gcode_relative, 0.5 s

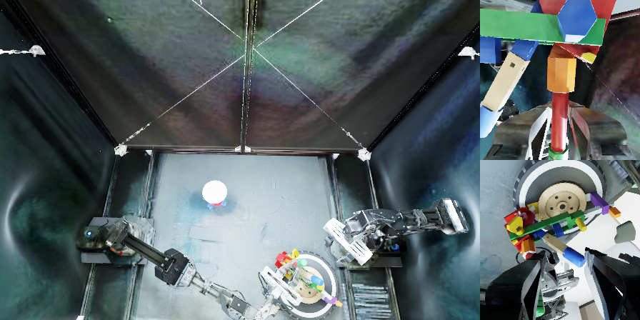R -82 -295 269, -28 14 -95, -76 -63 13, 42. L -102 -186 210, 77 -63 -13, 64 77 6, 13. Camera -213 27 1238, 44 -1 -90, 1 -100 2

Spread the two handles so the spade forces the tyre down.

T1 G91 G1 X0.0 Y0.0 Z0.0 A0.0 B0.0 C0.0 S41.8
T2 G91 G1 X-1.1 Y0.9 Z-1.6 A-0.1 B0.0 C0.0 S0.0
